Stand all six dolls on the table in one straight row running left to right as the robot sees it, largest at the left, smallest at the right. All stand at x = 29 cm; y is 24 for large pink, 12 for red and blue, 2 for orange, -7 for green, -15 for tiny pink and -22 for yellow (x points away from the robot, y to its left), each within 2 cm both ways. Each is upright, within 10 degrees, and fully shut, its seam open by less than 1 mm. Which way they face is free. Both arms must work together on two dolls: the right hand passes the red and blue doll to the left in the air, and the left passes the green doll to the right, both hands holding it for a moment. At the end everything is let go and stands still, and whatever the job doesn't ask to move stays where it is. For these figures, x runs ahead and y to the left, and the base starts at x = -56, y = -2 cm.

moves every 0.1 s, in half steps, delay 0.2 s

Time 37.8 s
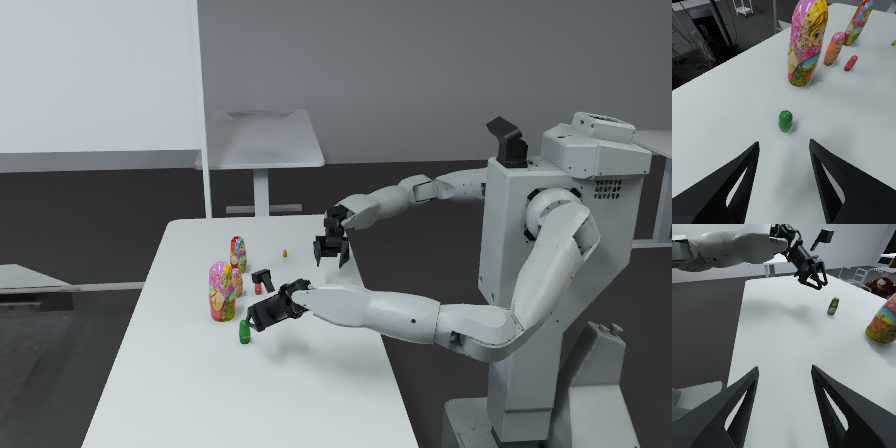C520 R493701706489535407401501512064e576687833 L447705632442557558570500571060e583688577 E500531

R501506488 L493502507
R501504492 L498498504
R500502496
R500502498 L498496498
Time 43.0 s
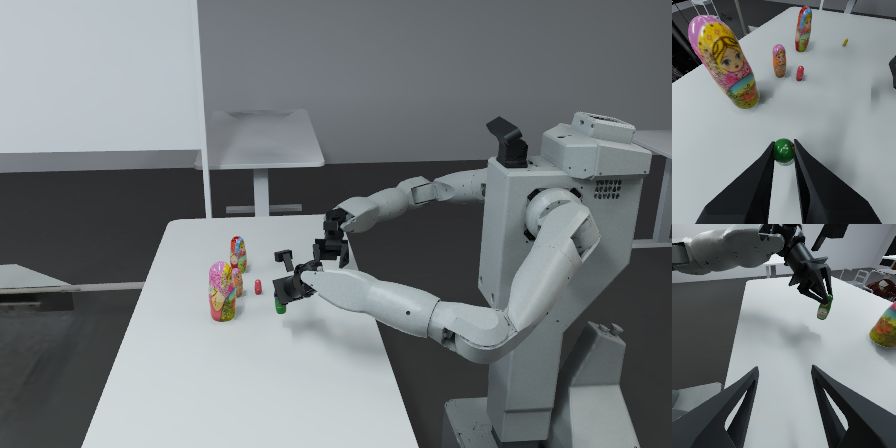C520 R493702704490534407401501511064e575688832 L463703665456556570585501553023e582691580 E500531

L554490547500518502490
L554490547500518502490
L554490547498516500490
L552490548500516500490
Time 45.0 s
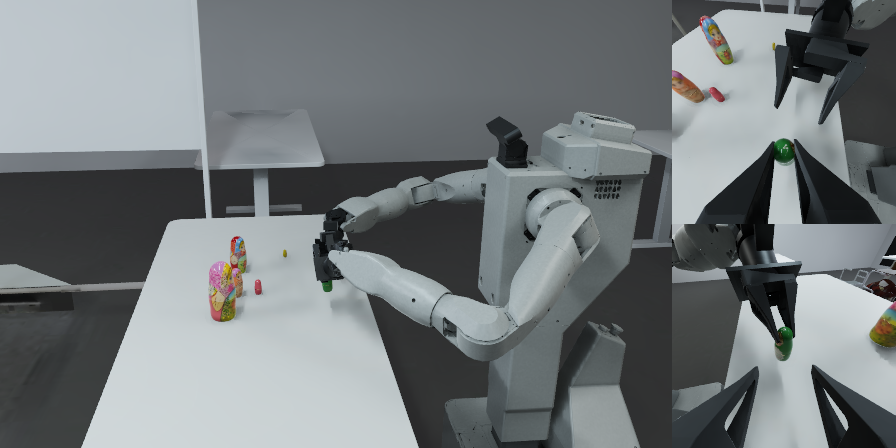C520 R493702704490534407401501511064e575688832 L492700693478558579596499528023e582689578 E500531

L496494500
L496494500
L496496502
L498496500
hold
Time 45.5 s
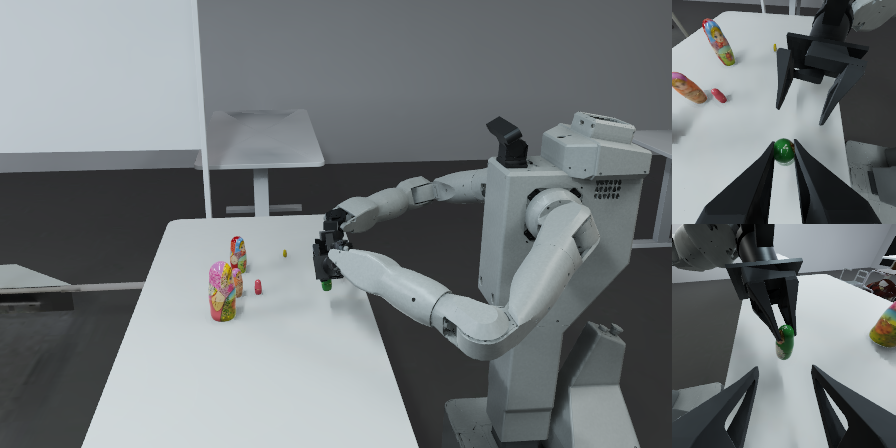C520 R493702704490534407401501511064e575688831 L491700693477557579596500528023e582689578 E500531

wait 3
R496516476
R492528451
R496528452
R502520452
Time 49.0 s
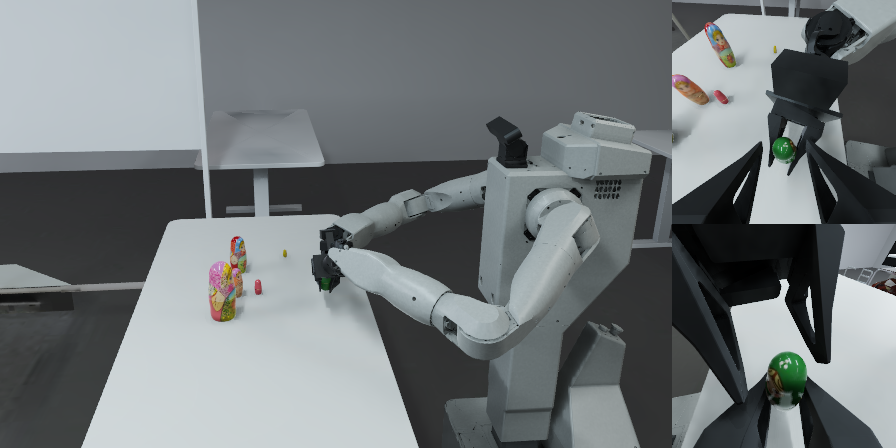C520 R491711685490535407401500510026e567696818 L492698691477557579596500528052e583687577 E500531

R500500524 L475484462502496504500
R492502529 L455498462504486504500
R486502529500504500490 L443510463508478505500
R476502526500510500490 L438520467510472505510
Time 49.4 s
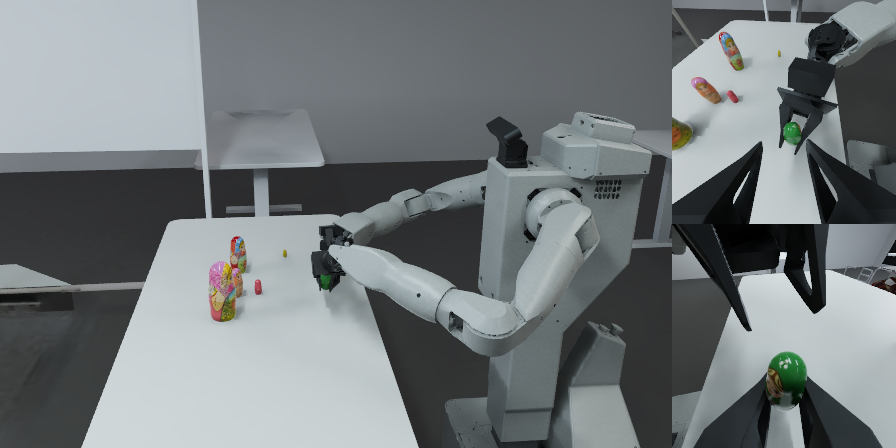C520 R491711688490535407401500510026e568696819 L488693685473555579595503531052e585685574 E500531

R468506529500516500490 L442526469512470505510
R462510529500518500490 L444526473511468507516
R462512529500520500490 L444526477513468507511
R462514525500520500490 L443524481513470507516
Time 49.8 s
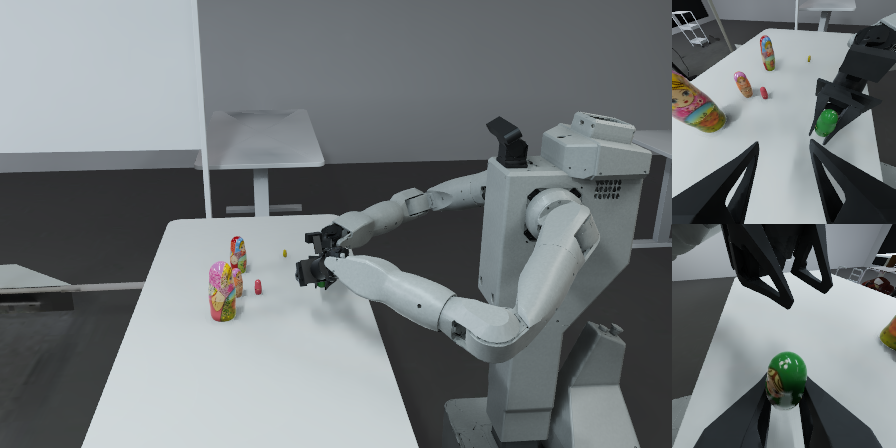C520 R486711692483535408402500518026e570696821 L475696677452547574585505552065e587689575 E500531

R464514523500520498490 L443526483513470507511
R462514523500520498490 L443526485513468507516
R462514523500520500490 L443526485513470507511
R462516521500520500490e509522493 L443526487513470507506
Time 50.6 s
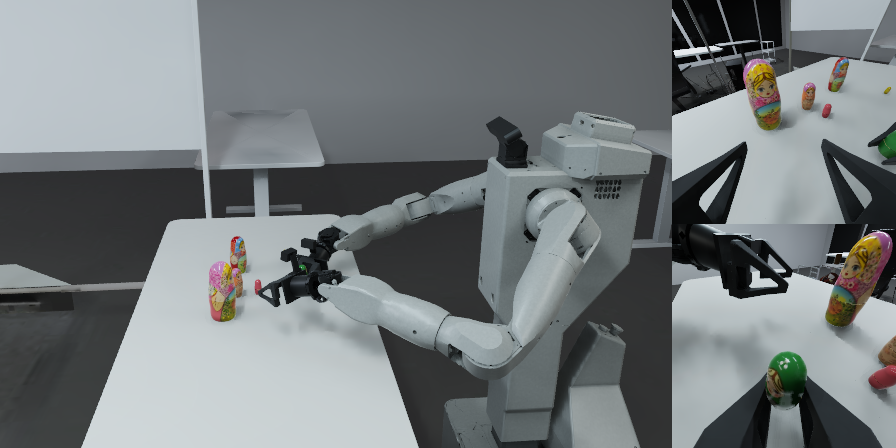C520 R470716700457535416411500545026e572701820 L449700667417526549551503586089e586705585 E500531

R483516507 L452522504506490502500
R490510505 L460516501502494500500
R494508502 L465506505
R496508500 L471500510
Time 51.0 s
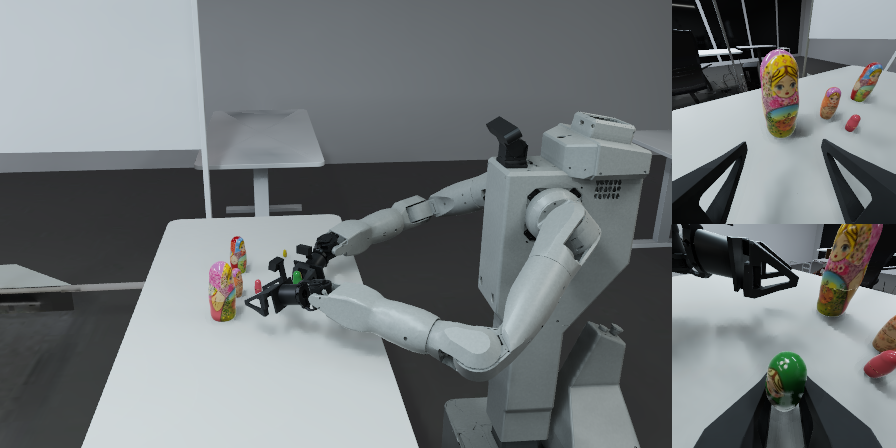C520 R466720702453535419413500550026e572702819 L440706668412523542544500590089e583710593 E500531

R500510498 L479500512
R500510498 L483500515
R500508500 L485504511
R500506500 L487504509
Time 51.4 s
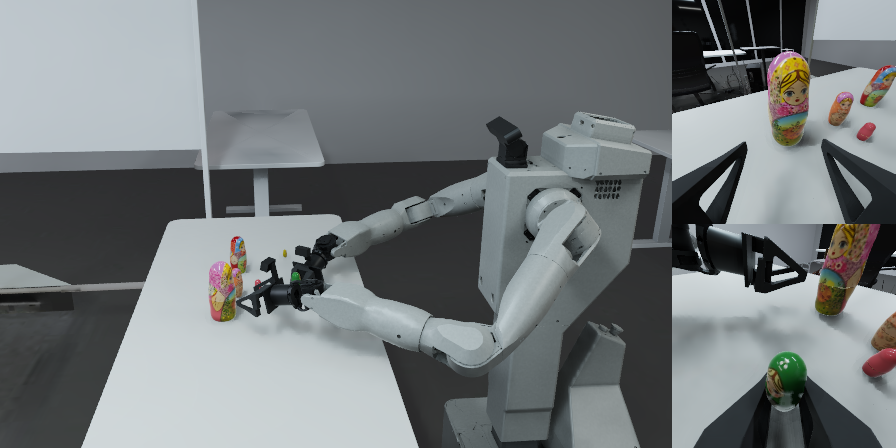C520 R466722702453535419413500550026e572703819 L435705668411522541542500591089e580709597 E500531

R500508500 L494500505
R500514500 L498500504
R500514500
R502508500
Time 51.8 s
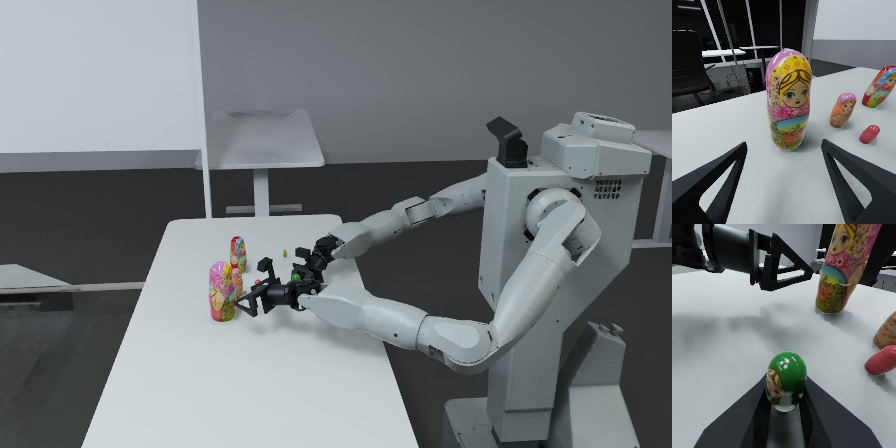C520 R466723702453535419413500550026e573703818 L434706668411522541542500591089e579709598 E500531

hold
hold
hold
hold
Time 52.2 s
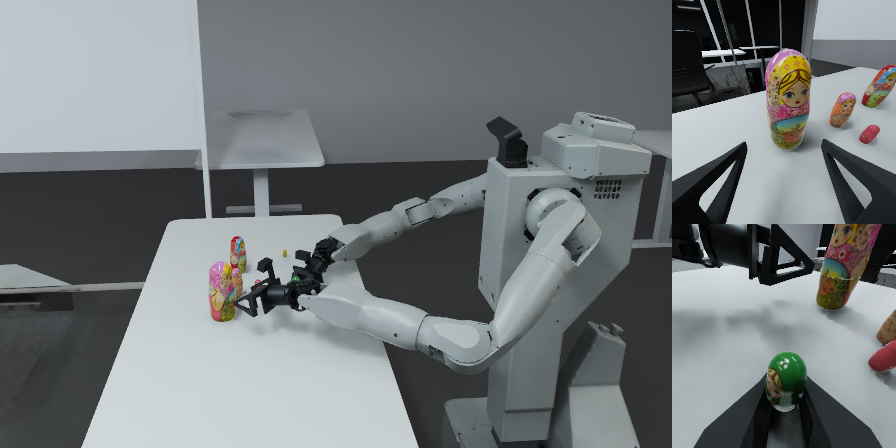C520 R466725702453535419413500550026e573704818 L434706668412522541542500591089e579709598 E500531

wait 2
R500498500500502500532
R500500502500502500532
R505498510500502500528
R511494517500500498508
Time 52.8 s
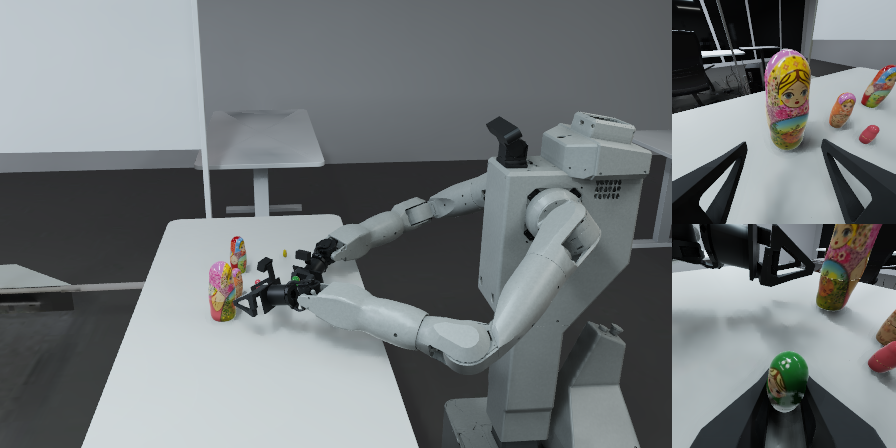C520 R466725702453535419414500550049e573704819 L434706669412522541542500591089e578709598 E500531

R514490527
R513486539
R510480551502508498500
R508476555504512494500
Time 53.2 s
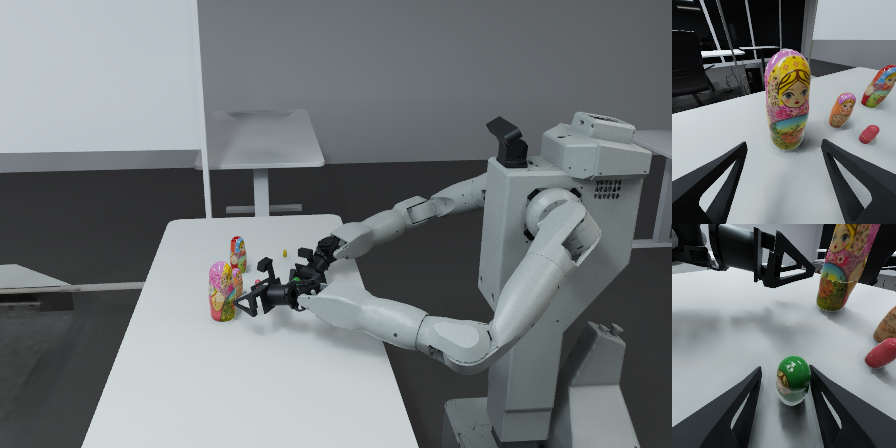C520 R468722705453534419413500550057e575702822 L434706669412522541542500591089e578709598 E500531

R491472557511522491500
R475468556513528489500
R466466545513528489500
R459462537513528489500
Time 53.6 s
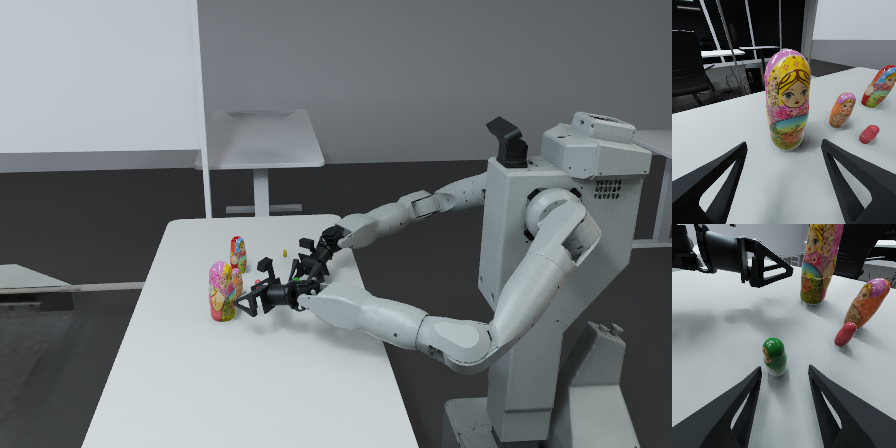C520 R467719716445543428421502562057e577699827 L434706669412522541542500591089e578709598 E500531

R449464530513530489500e472500474
R446470520513528489500e465502463
R468486499507514493500
R473498490504508494500
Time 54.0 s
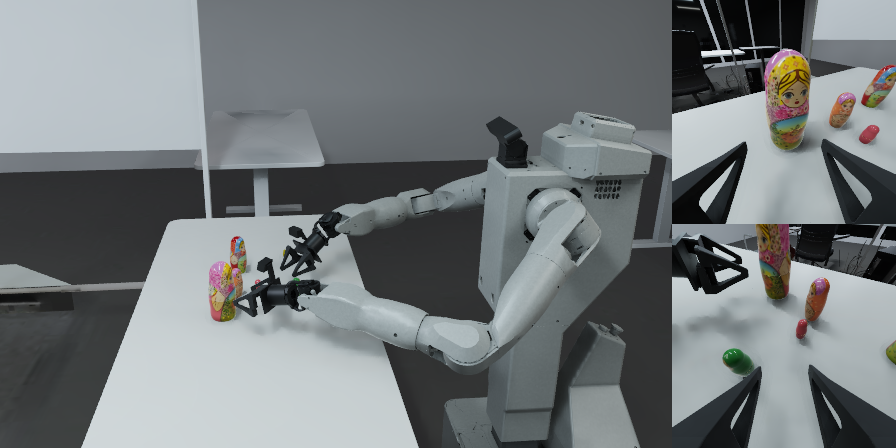C520 R457712725435553446436500577057e575698825 L434706669412522541542500591089e578709598 E500531

R466502495504512494500
R464506501504514494500
R477502486e475482484
R483502485e478476494
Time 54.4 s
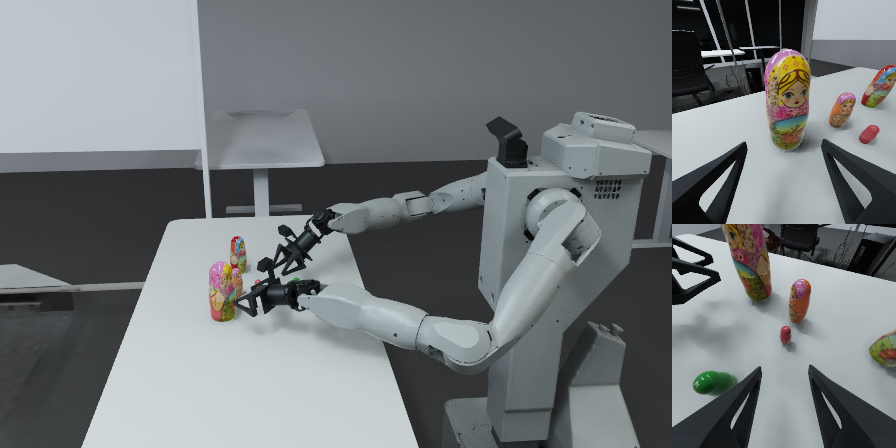C520 R451714725433558453443500582057e570698820 L434706669412522541542500591089e578709598 E500531

R481494490
R478492500
R484500495
R489506487
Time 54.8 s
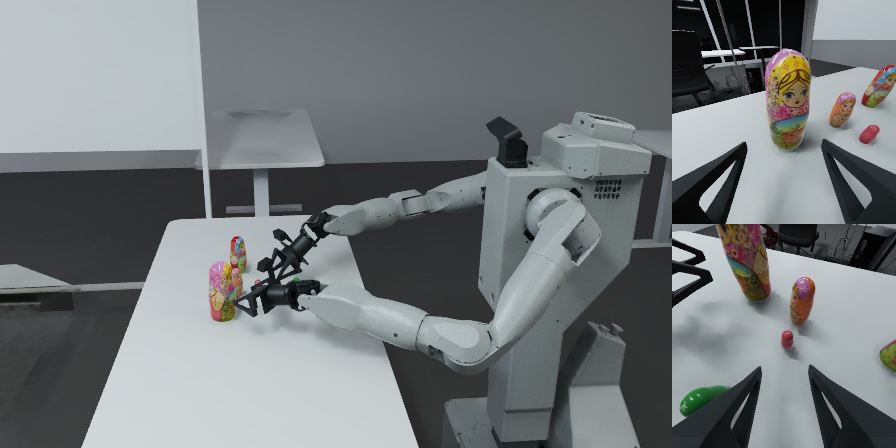C520 R448715723433558454443500582057e567696818 L434706668412522541542500591089e579709598 E500531

R491506487e486484495
R493500491e488478501
R492488499
R489480507
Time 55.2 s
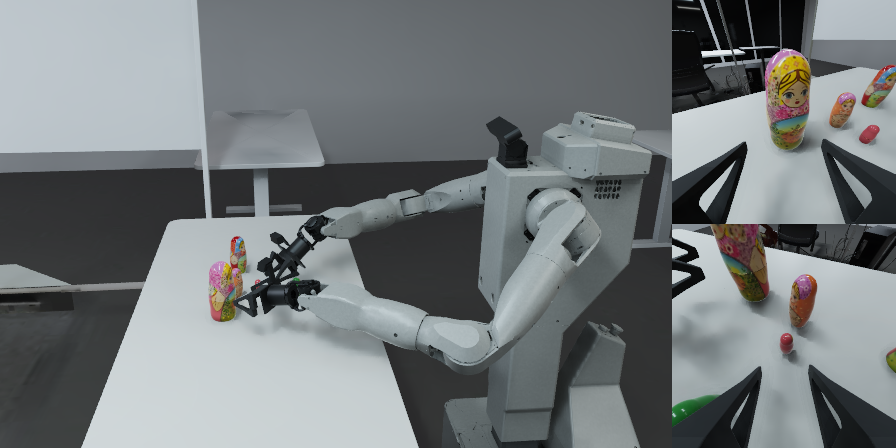C520 R448719719435559452442501581057e565695816 L434706668412522541542500591089e579709598 E500531

R493490507
R498498506
R498498506
R498498504
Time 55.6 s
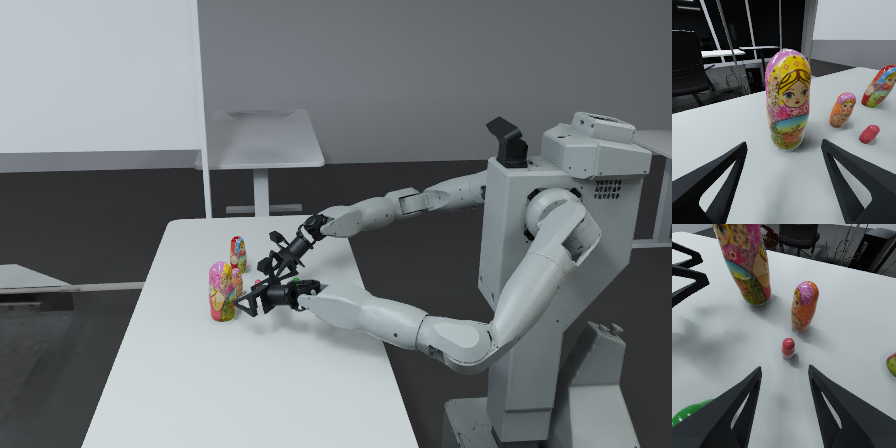C520 R447716719434558453442500581057e565694816 L434706668412522541542500591089e579709598 E500531

hold
hold
hold
hold
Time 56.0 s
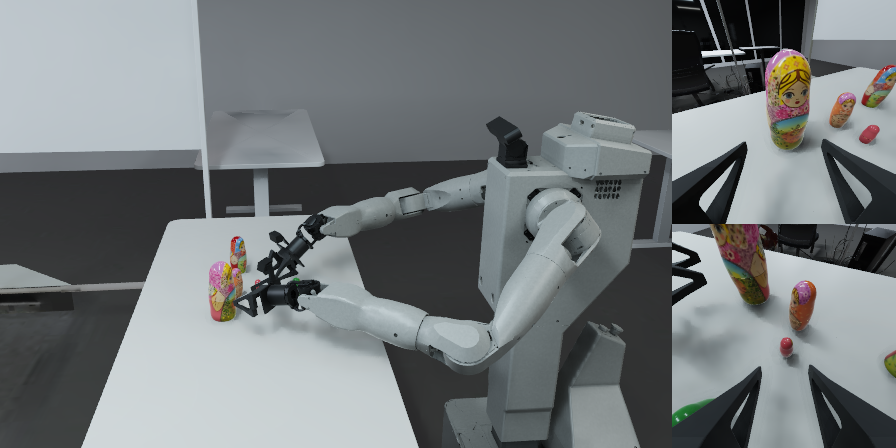C520 R447716720433558453442500582057e564694816 L434706668412522541542500591089e577709600 E500531

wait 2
R487508491 L477506516
R471518484 L455512532
R466524475 L440512543
R473526464 L440508547
R477522466 L445504538
R478518470 L450504528
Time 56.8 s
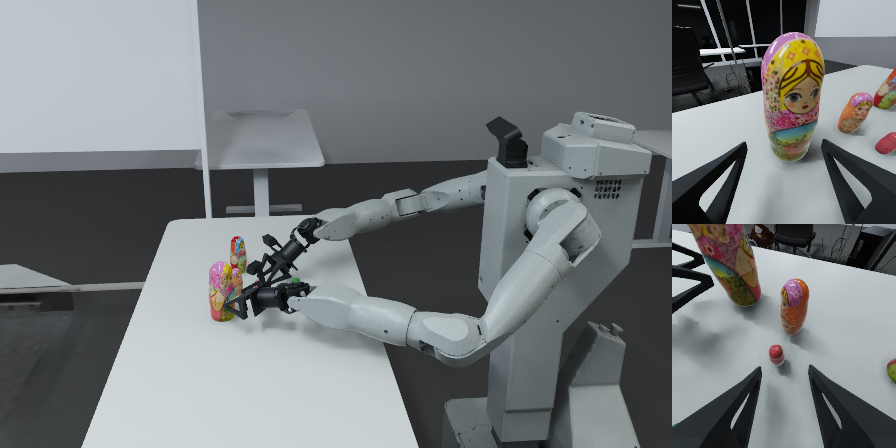C520 R440720719433558454444500583057e562694812 L424710674412522541543500590089e572707607 E500531

R482514478 L462504521
R485512483e485492483 L469504513
R493506485502498500460e489492491 L483502509502498500473
R497496490502498500460 L494498503502498500473e497504514
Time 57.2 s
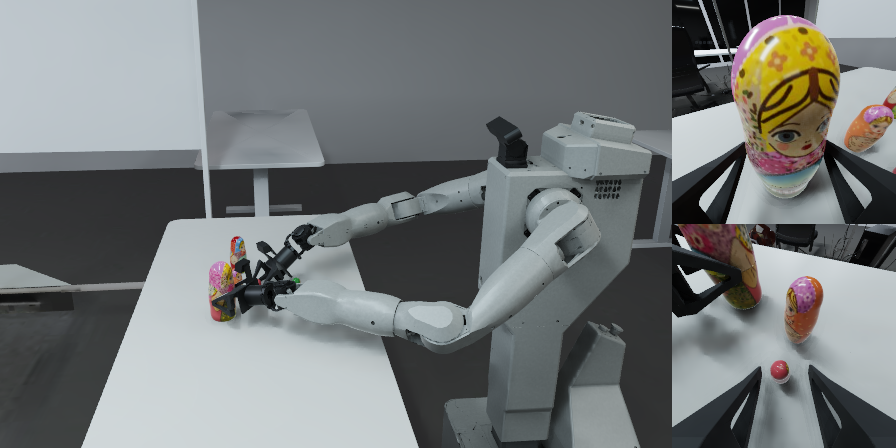C520 R437724715433558454443500582057e559695807 L416711678412522541542500591089e566705616 E500531

R501492492500500500466 L500500500500500500485
R500498494500500500487 L502502500500500500490
R502504494500498500490 L502502500500500500490
R505504492500498500491 L500502500500500500490
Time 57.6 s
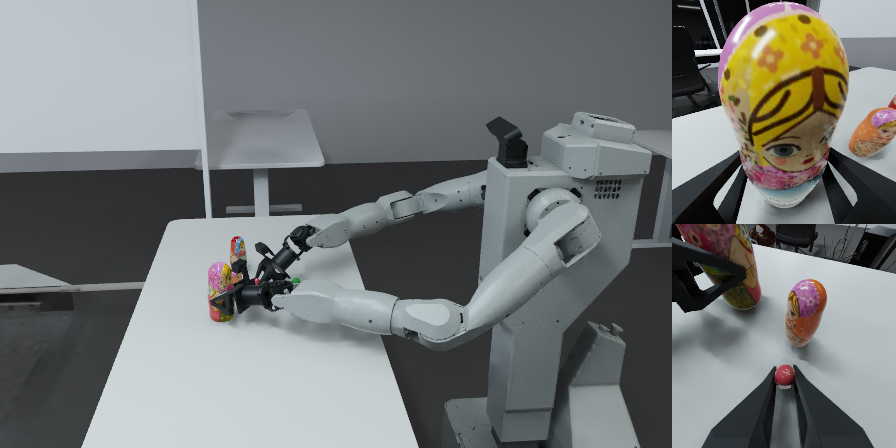C520 R436723715432558454444499583019e558694806 L415711678411522541542500591073e565704618 E500531

R502502494500500500491
R502502496
R502494498 L500492500
R500484500 L500484500
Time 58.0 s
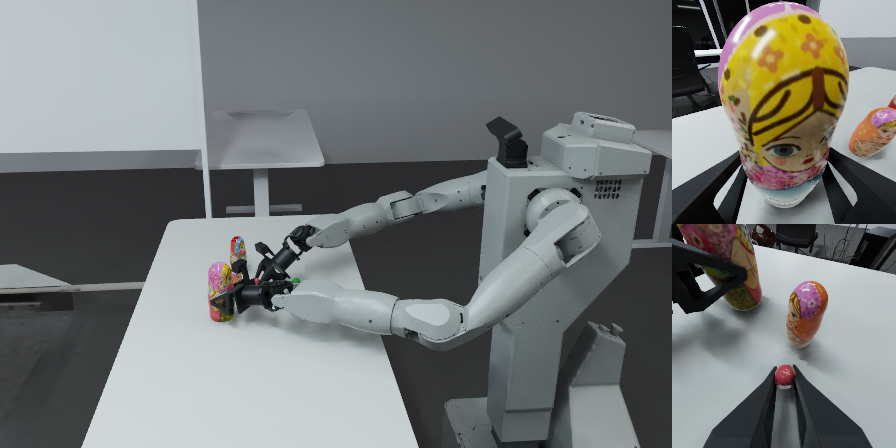C520 R436723714433558454443500582019e558694806 L415711678411522541542500591073e565704618 E500531

R500464502 L500464502
R500448502 L500446500
R498456502 L498452498
R496474506 L495464494
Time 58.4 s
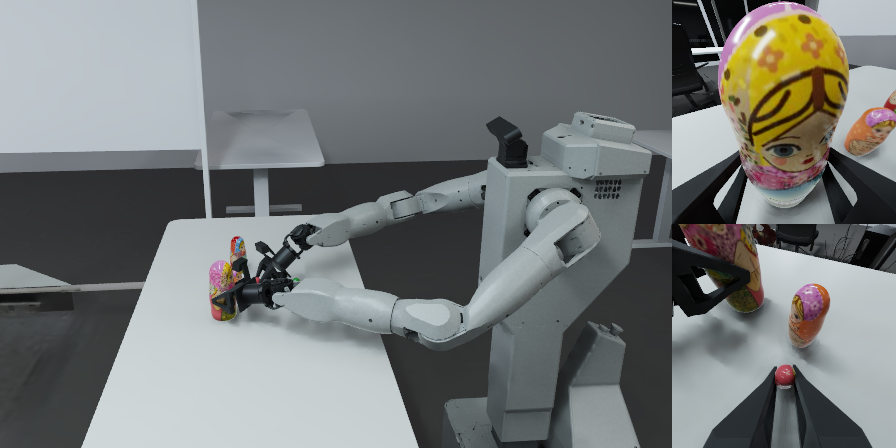C520 R437720713434559454443500582019e557693806 L416709680412524542543500590073e565704618 E500531

R497496510 L497486492
R499506508 L499496494
R500506506 L499498494
L498498496
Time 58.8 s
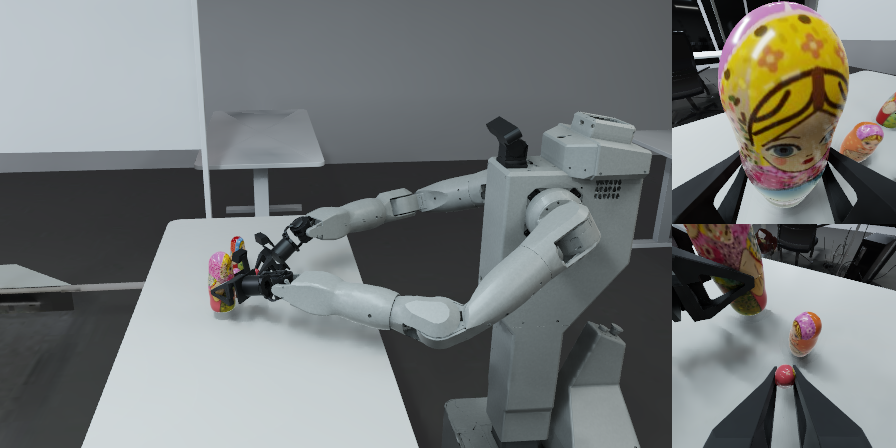C520 R436715713433557453443499582019e557691806 L415705680412522541543500590073e564703617 E500531

L498498496
L498496498
hold
hold
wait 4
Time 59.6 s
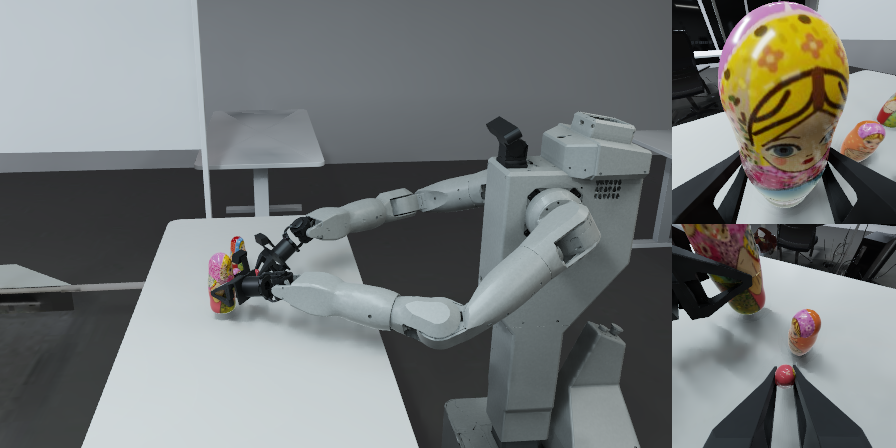C520 R436715713433557453443499582019e557692807 L415705679412522541542500591073e564703617 E500531

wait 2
R504500500 L511500491
R508500501 L522500482
R514500505500498500490 L539502463
R518500505 L550508450
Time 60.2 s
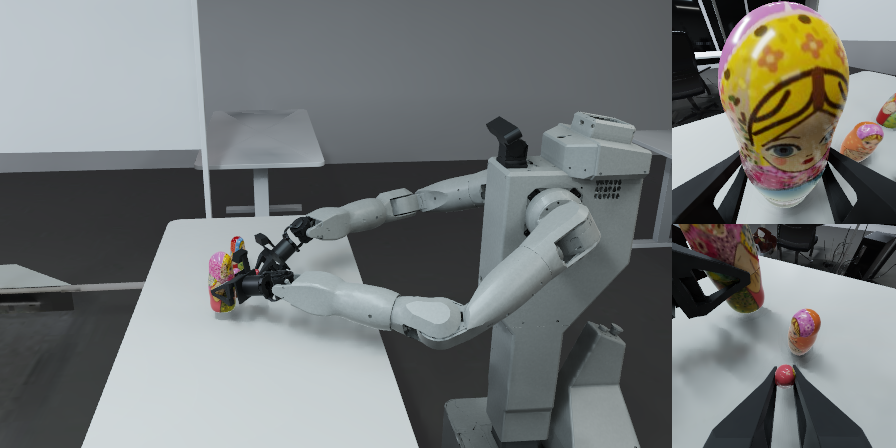C520 R436716714433558454443499582019e557692807 L417703679412521542543500590073e566703614 E500531

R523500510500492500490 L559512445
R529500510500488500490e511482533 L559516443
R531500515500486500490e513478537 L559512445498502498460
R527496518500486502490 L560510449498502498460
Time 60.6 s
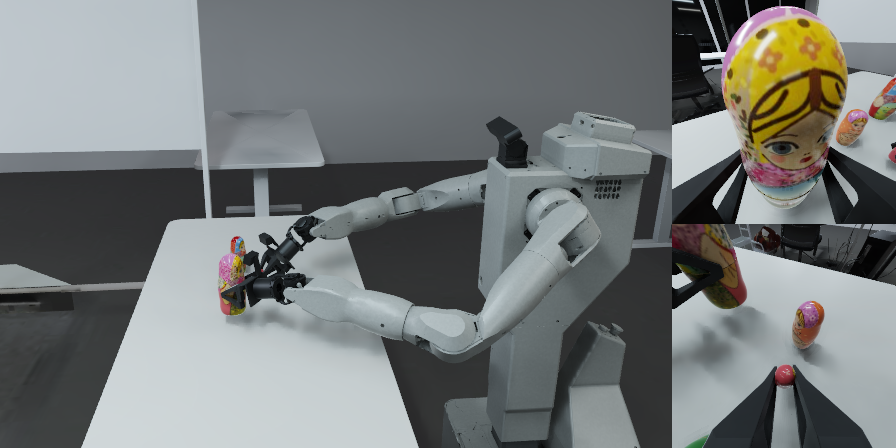C520 R442717714436559450439500579019e559691811 L427703669411522541542500591076e574706604 E500531

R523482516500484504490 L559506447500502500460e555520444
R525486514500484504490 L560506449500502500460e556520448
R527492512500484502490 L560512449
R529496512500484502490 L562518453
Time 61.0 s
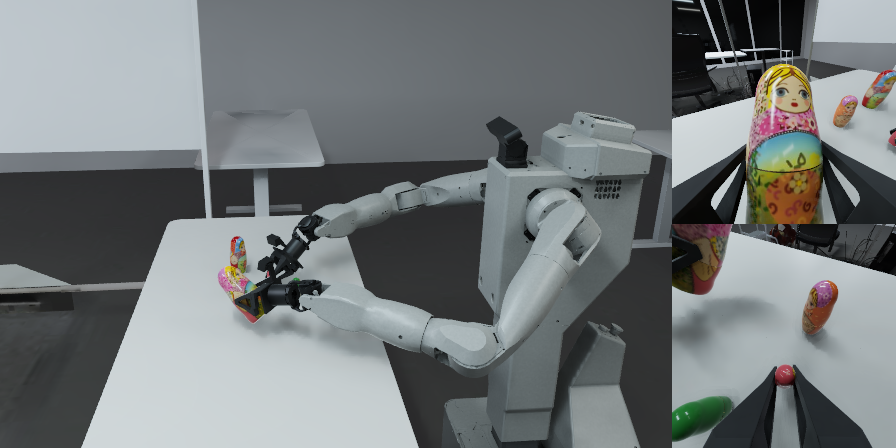C520 R448717717443559443430501571019e563688818 L437701659411520542543500590076e584709592 E500531

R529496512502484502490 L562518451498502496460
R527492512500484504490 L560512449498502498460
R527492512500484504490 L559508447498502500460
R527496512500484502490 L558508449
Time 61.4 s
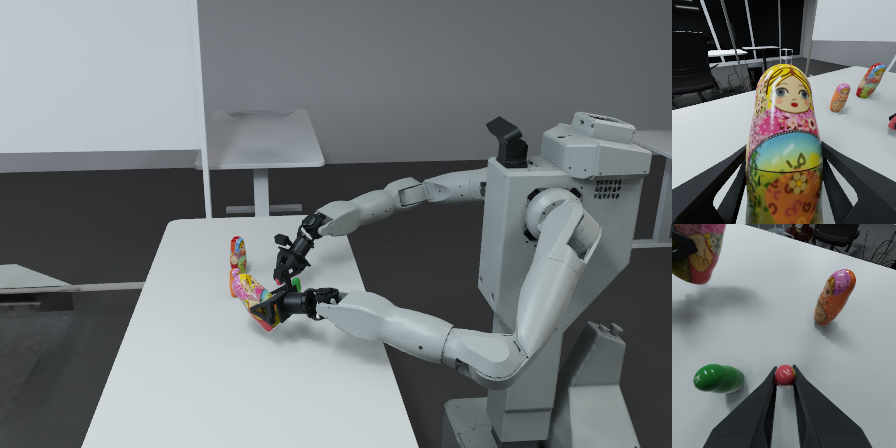C520 R455718719450559437422501563019e566686823 L449704650412522543544500590074e594710582 E500531

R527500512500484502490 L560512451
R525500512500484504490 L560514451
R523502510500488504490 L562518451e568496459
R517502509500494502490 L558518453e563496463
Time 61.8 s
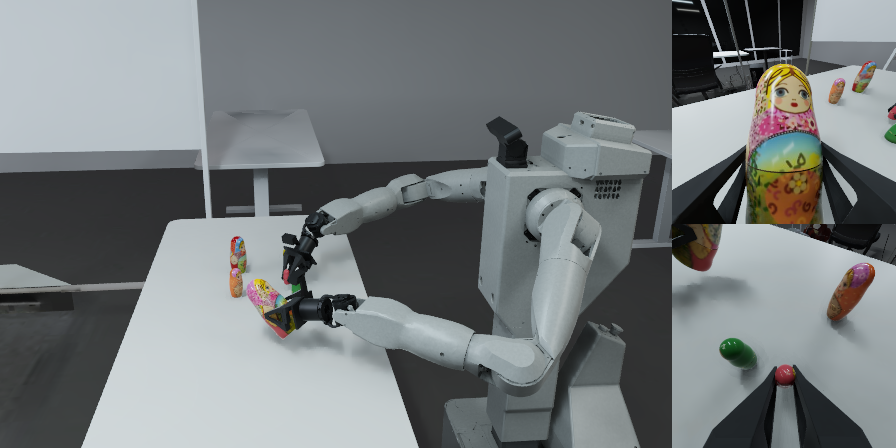C520 R461719721458558431415501553019e568684827 L460703640412521543544501590073e605708573 E500531

R512500503 L539518471
R506502500 L532522479
R504504498 L532518483
R504508500 L533514485
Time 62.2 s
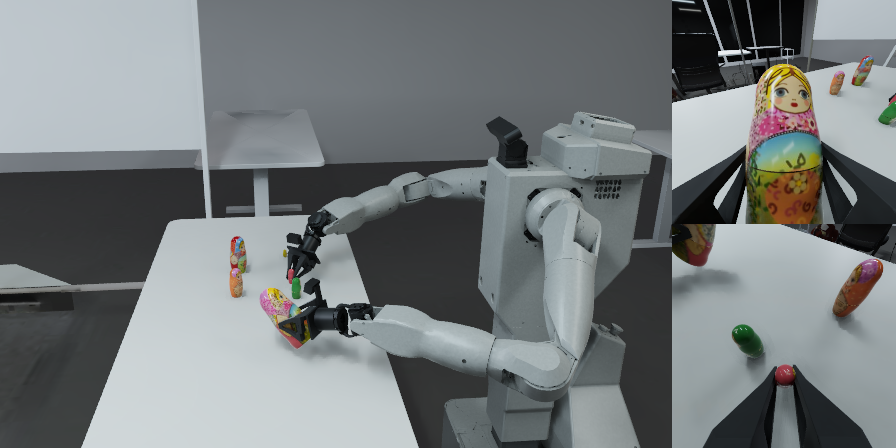C520 R463719722459558430414501551019e570683829 L467706632412522542543501590073e615706567 E500531

R504508500 L524514480500502498490
R502508500 L515518489
R500508498 L508518497
R500508498 L506520500
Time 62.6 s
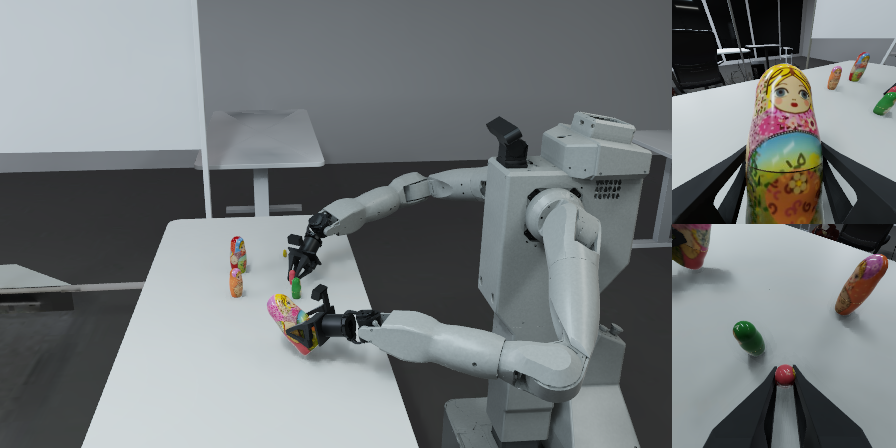C520 R464721723459558430414501551019e570684829 L472708629413522543545500590073e620705564 E500531

R500510498 L506522500
R500506496 L506516500
R500510496 L504518502
R498512496 L504522502
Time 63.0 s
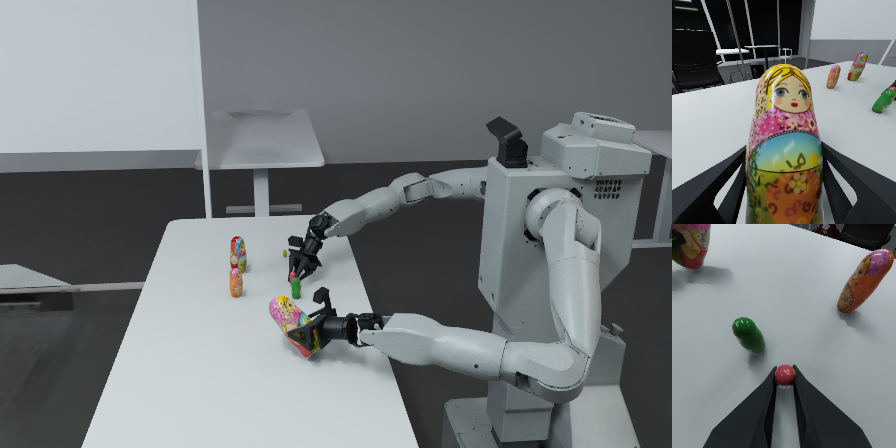C520 R464722722459558429414501551019e571684829 L473709629413521544545500589073e621705564 E500531

R500512496 L504522502
R500508498 L504520500
R498502496 L502516498
R498498496 L502516498
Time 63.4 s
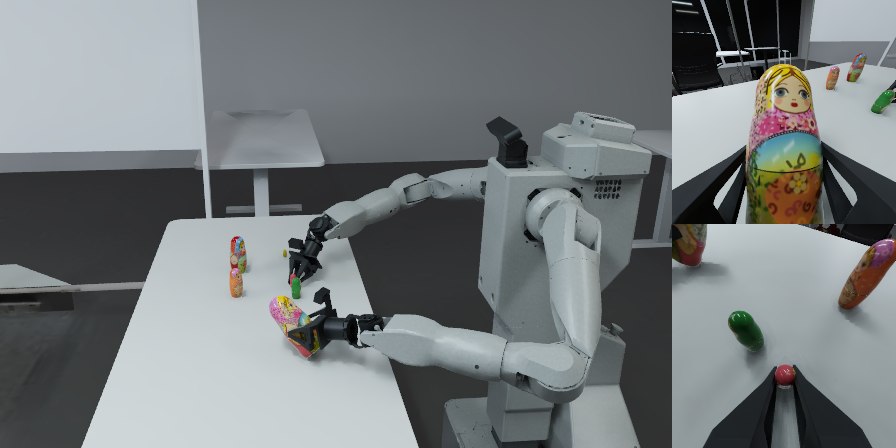C520 R464724723459558430414501551019e571684829 L473709629413520544545500589073e621705564 E500531

R498498496 L502516500
R498500496 L502514500
L502514500
L502512500
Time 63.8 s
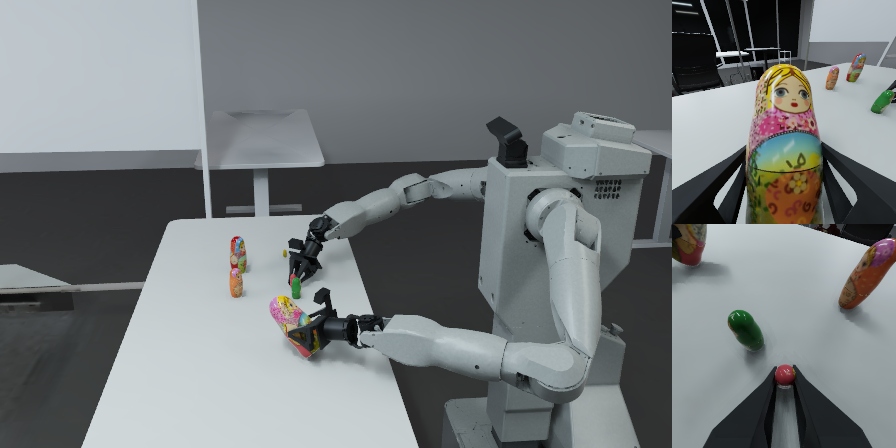C520 R464724723459558429414501551019e571685829 L473709629413520545545500589073e621705564 E500531

L502512500
L502510500
L502510500
L502510500
L502510500
L502508500
L502508500
L502508500
L502508500
L502506500
L502506500
L502506500
L502506500
L502506500
L502506500
R502500500500498500531 L502506500498500498518
R502498502500498500531 L502506500498500498518
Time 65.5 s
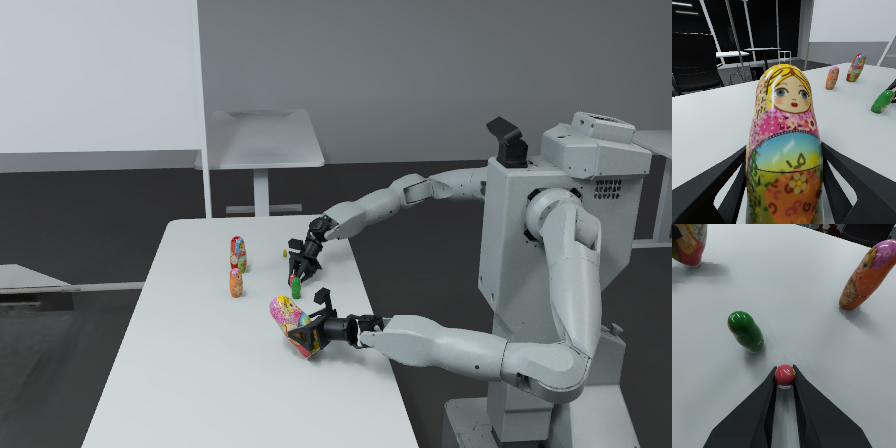C520 R464724722459558429414501551019e571685829 L473709629413520545546500589073e621706564 E500531

R503494508502500500522 L512504495500500498517
R507490515 L519478492503500506500
R510484521 L524458482501500508500
R512480527 L528448476501500508500
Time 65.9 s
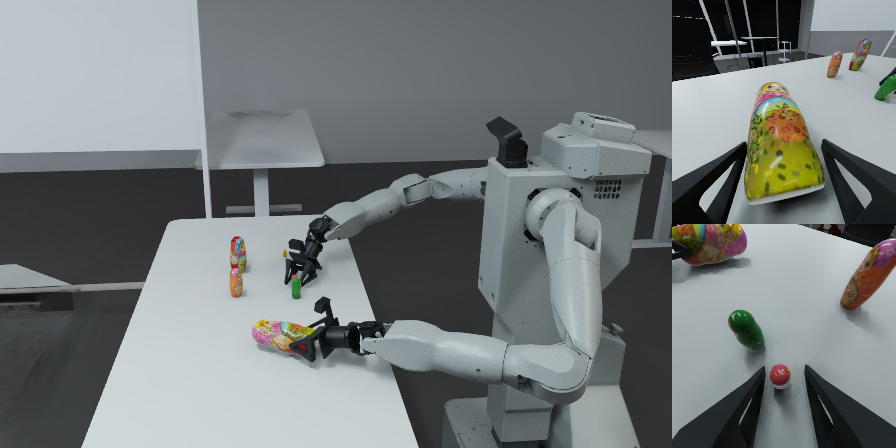C520 R465724722460558429413500550047e571684830 L476718629414526544546498589089e623705563 E500531

R507482539 L530448476501500508500
R502482546 L532456479499500508500
R499484558500504500500 L543458494500500506500
R499484566 L552458506501500506500
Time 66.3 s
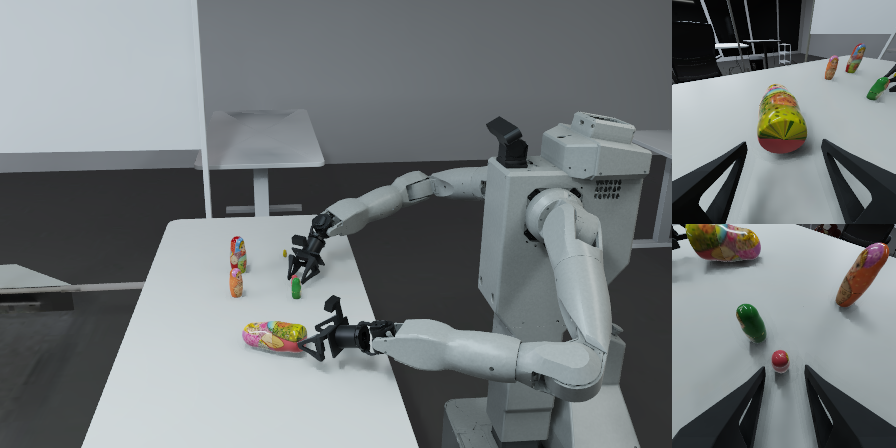C520 R466722728460558430413500550047e574682833 L482713624413524544545500589089e630700558 E500531

R500486570500506500500 L552456530501502506500
R500486570500508500500 L545456544501502508500
R501484566500508500500 L533458561501502508500e506510504
R501486566500508500500e534496525 L522458572503502506500e493528515
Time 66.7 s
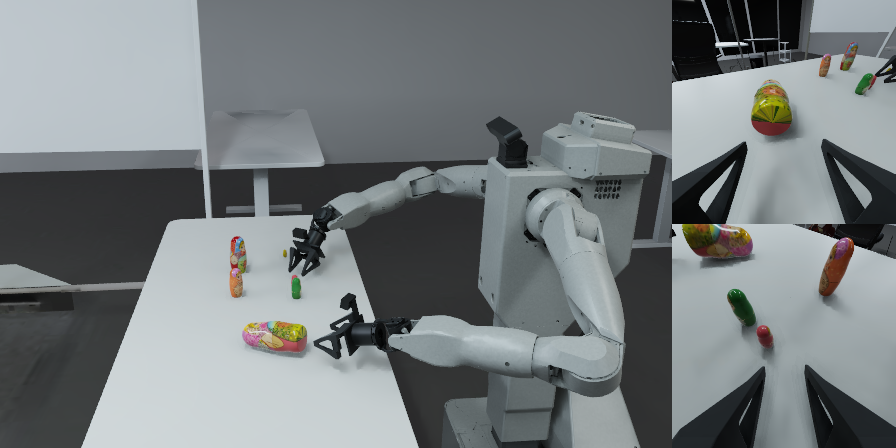C520 R466720741457559431415500553047e579680838 L492712628413525543545500589089e636697555 E500531

R503488566500508498500e534498525 L509466581502506504494
R504496567502510496500 L501468584502510504494
R508506569502508496500 L489460581500516504491
R504498569502508498500 L483456579498520504495
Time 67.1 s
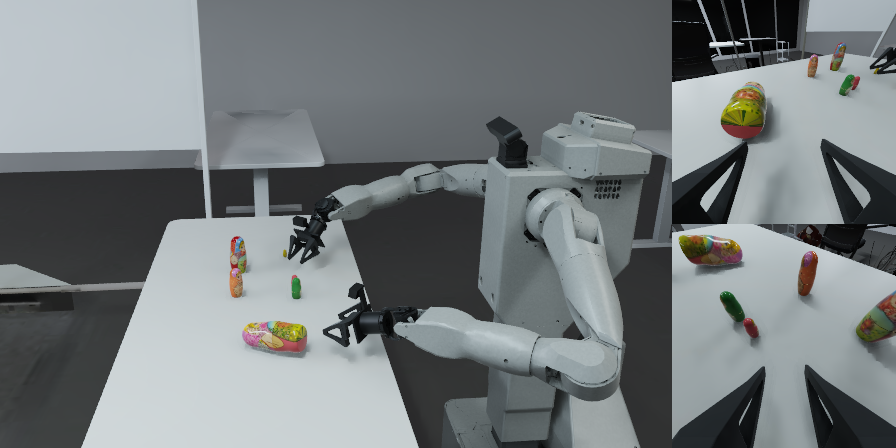C520 R465716752453558434418500558047e585678843 L496713641415528546547500588083e634701558 E500531

R502492568500508498500 L476452574496524504492
R500488568500510498500 L470456570496524502495
R501490566500510498500 L466458567496524502492
R500492570502510498500 L466458571496526502495
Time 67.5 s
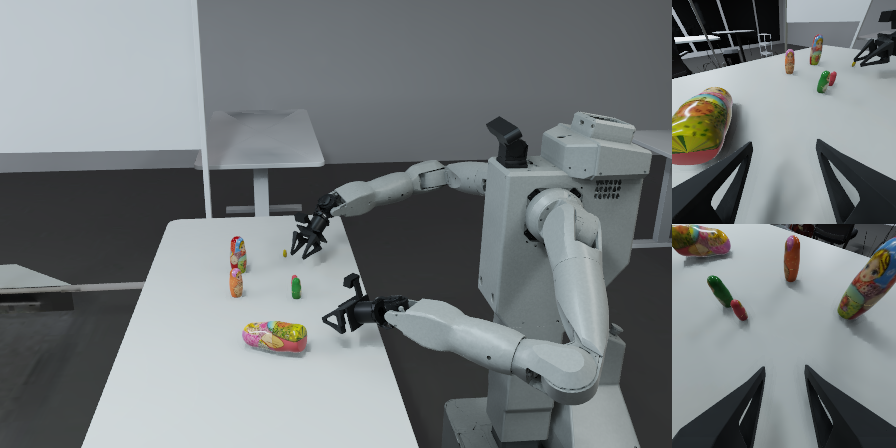C520 R466715764451559437421500561047e590676847 L495712656425533557561501579073e624706563 E500531

R498494570502508498500 L462458571496526502494e422514544
R498492568500508500500 L458456569496526502500e418510545
R498492570500510500500 L458460571496526500500
R498492570500508500500 L458460569496524502500
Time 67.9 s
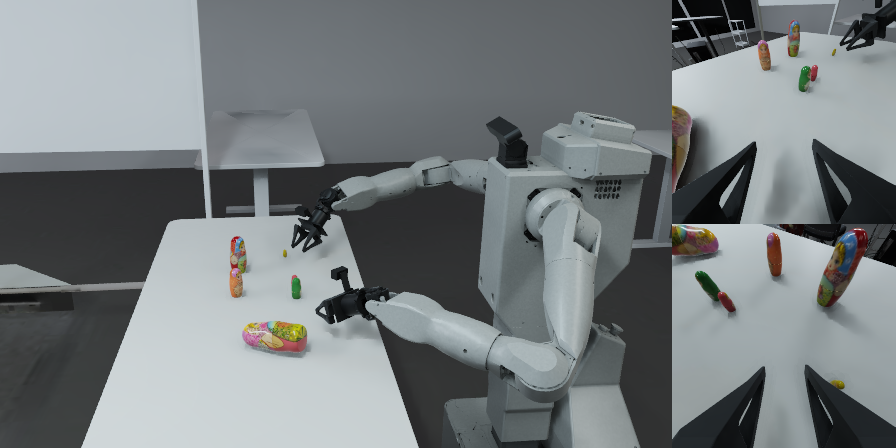C520 R466714776448560440425500566047e594673850 L490713669439541568574501567065e611708570 E500531

R498494570500508498500e523500510 L452458566496524502500
R496494568500508498500e519502510 L454460566496526502500
R499506564 L453460564496524502500
R499516558 L453456560498518504500
